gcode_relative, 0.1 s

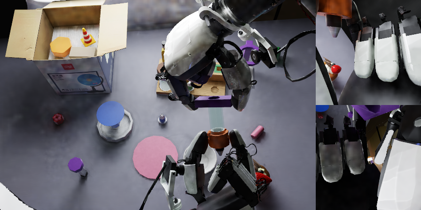R 399 -59 226, -74 -10 -66, -19 -92 34, 59, tips 38 113 70, 42 30 76, 22 73 5, 37 71 -9, 48 71 -25. L 353 -67 185, 96 -12 -27, -6 -97 22, 33, tips 44 -100 70, 44 -41 73, 22 -72 11, 34 -72 -3, 47 -70 -18. Camera 136 -7 712, 47 7 -88, 1 -100 -8

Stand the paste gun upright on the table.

T1 G91 G1 X0.4 Y0.4 Z-0.1 A0.0 B-0.1 C-0.4 S75.7
T2 G91 G1 X0.0 Y0.0 Z0.0 A0.1 B0.1 C-0.1 S22.3
